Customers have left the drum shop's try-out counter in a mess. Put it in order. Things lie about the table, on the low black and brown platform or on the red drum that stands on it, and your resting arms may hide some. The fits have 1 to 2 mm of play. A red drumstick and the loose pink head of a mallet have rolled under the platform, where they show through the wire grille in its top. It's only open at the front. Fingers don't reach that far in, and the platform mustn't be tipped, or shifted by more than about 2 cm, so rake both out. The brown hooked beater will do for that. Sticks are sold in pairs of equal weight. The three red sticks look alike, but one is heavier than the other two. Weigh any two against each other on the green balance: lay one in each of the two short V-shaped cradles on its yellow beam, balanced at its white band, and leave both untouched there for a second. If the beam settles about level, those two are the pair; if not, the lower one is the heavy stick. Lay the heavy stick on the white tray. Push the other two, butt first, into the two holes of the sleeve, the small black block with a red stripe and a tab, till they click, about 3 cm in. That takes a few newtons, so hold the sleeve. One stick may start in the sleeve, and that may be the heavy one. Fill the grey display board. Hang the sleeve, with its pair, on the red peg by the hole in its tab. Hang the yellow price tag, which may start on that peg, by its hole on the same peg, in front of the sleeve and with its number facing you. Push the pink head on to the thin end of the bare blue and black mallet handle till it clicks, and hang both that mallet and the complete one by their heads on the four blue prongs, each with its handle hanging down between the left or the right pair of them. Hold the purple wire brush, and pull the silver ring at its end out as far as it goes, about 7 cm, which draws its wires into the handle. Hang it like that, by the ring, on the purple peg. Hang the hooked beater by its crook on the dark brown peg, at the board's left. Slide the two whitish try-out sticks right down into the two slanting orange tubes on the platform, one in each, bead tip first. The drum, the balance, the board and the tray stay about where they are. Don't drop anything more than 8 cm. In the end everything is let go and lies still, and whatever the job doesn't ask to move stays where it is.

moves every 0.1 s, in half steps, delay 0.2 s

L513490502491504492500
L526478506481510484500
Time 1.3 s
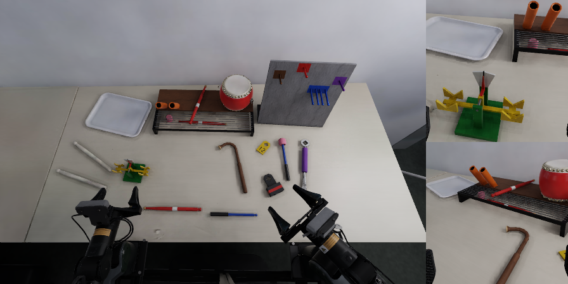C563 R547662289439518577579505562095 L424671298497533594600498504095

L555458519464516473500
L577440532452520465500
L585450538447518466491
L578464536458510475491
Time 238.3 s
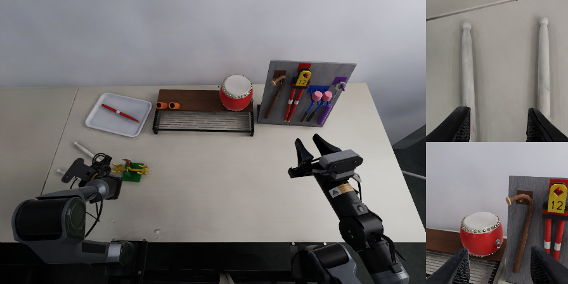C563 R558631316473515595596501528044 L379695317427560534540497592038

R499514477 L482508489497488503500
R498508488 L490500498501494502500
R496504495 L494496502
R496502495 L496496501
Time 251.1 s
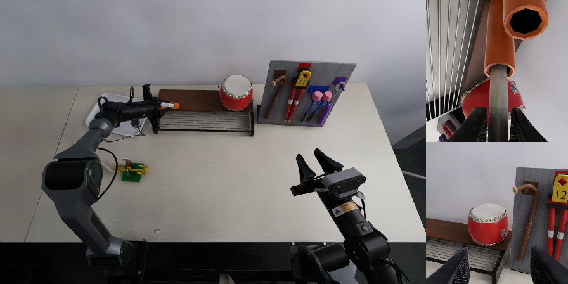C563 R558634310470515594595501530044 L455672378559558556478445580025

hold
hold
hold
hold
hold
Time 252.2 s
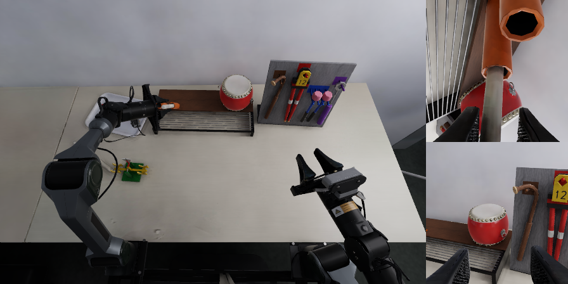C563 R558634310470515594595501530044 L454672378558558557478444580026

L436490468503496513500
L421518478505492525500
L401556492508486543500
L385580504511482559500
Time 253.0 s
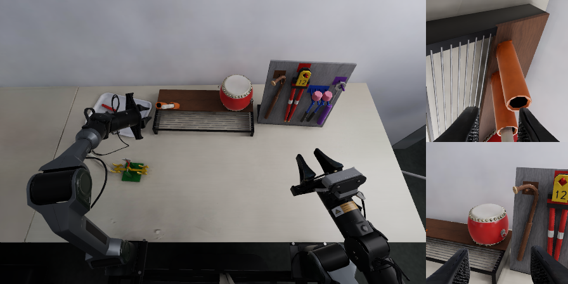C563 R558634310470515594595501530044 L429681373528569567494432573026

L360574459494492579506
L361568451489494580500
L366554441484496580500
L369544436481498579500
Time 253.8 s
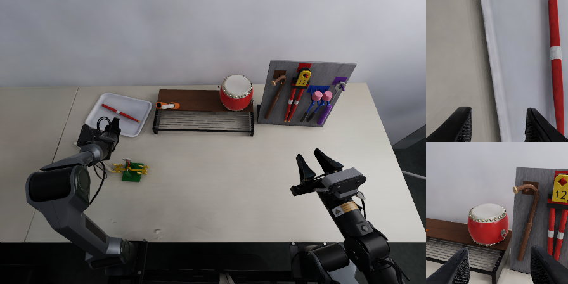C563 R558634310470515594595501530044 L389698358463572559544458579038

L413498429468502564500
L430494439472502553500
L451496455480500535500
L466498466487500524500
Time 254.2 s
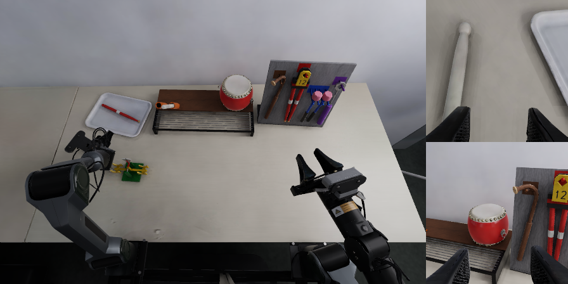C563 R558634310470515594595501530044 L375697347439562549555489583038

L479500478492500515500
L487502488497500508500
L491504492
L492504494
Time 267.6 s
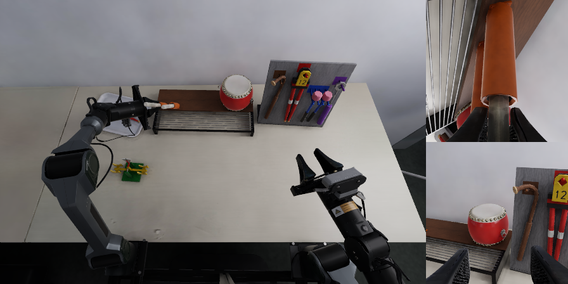C563 R558634310470515594595501530044 L443678383560556557477444580014

L498502504
L498502504
L498502504
hold
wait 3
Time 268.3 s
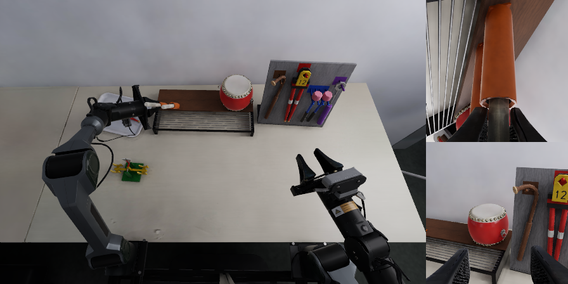C563 R558634310470515594595501530044 L443679383559557557477444579014

hold
L500498500502500499514
L500500500502500499514
L499500498500500500511
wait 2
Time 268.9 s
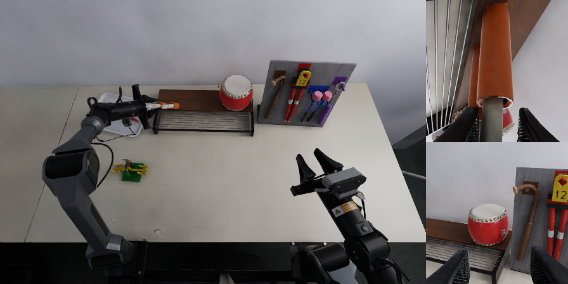C563 R558634310470515594595501530044 L443678384560556558477443579027

hold
hold
hold
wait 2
L494496492
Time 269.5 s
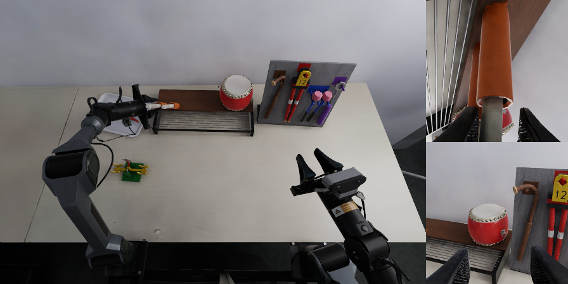C563 R558634310470515594595501530044 L443678384559556558477443579027

L486490486
L474474470
L462462456
L468452435501502502500
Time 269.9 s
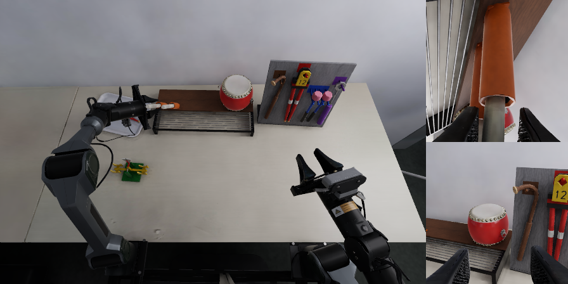C563 R558634310470515594595501530044 L442677382559557557477443579027

L479448420501504504500
L502450404506508513500
L517454394510512521500
L519460399517518535500
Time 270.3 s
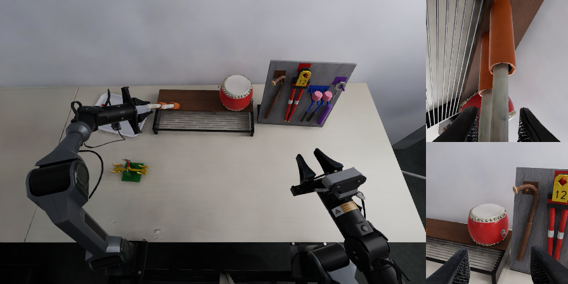C563 R558634310470515594595501530044 L437669371558558558479442579027

L514464412523522549500
L509466424529526559500
L504468431533526564500
L498468433536526567500
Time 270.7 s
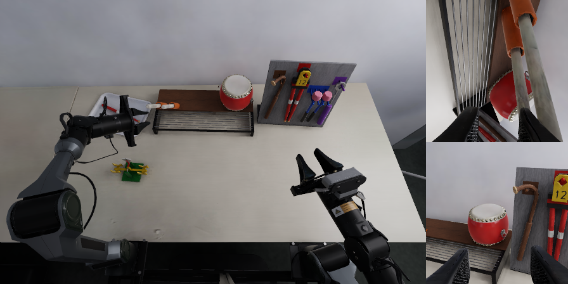C563 R558634310470515594595501530044 L440661355551563558502431573027

L494468437537526565500
L489464438539526567500
L488464439540526566500
L486462444540524566500
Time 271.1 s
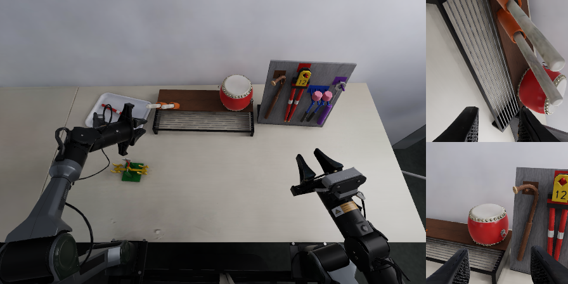C563 R558634310470515594595501530044 L440654344537566565538425555027

L485460445542524564500
L483458446543522563500
L482456447543522563500
L483456449543522563500
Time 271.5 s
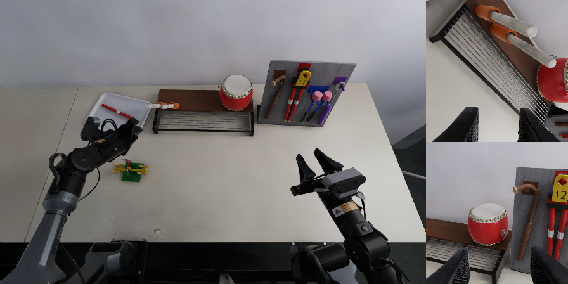C563 R558634310470515594595501530044 L438647334525561575569435531027

L484454450546522563500
L487456451546520563500
L487456451548520562500
L490454451549518561500
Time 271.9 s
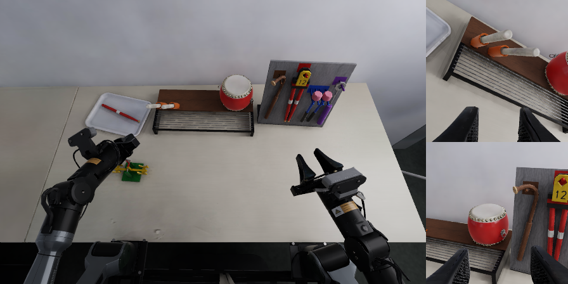C563 R558634310470515594595501530044 L436640325516548586590457506027

L491452450551518559500
L495470457543514550500
L496488467535510541500
L500508479523506527500
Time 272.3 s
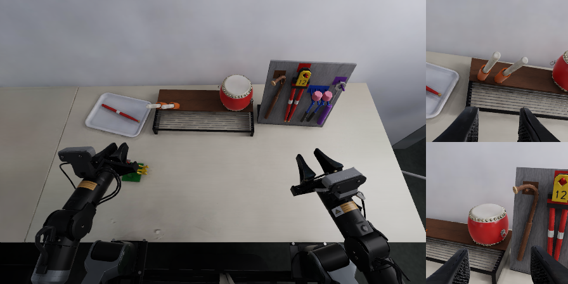C563 R558634310470515594595501530044 L435632316513527595599488490027

L501516486516504518500
L502510493511502509500
L502502499507502505500
L501496502
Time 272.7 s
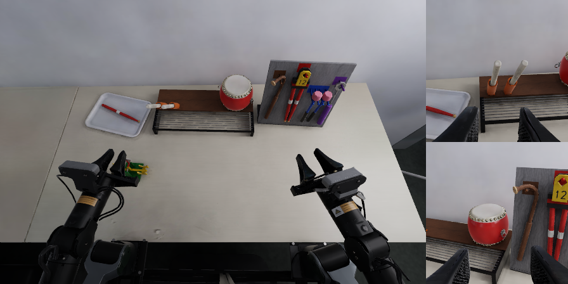C563 R558634310470515594595501530044 L434635313513520597599502486027

L501494502
L501496502
hold
hold
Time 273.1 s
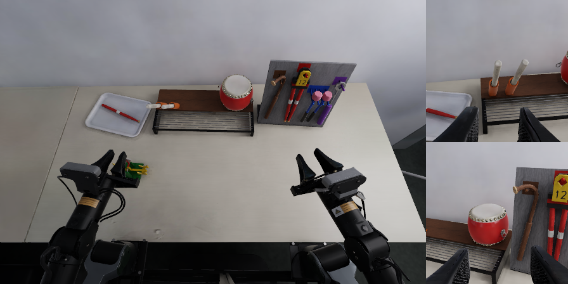C563 R558634310470515594595501530044 L434635313513520597599503486027

hold
hold
hold
hold
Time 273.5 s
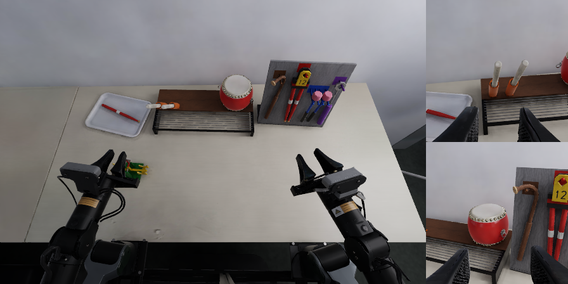C563 R558634310470515594595501530044 L434634313513519597599504486027

hold
hold
hold
hold
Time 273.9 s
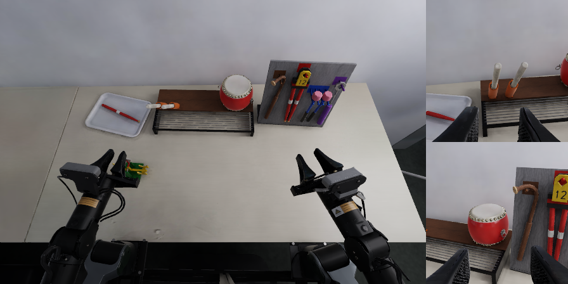C563 R558634310470515594595501530044 L435634313514518597599503486027

hold
hold
hold
hold
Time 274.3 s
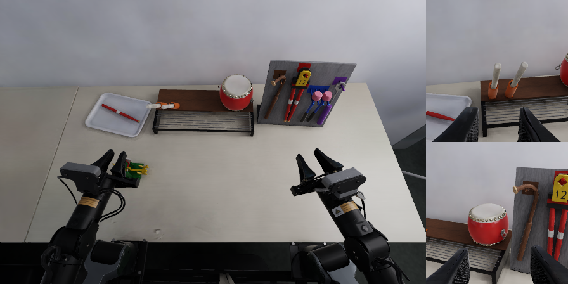C563 R558634310470515594595501530044 L435634313514518597599503486027

hold
hold
hold
hold
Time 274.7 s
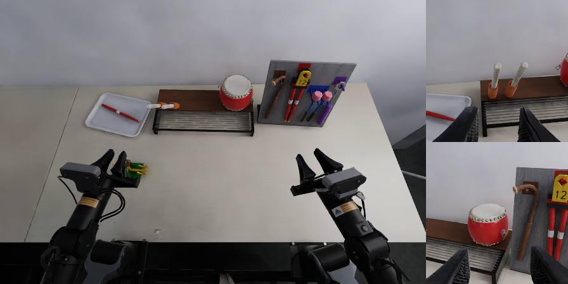C563 R558634310470515594595501530044 L435634313514518597599503486027

done
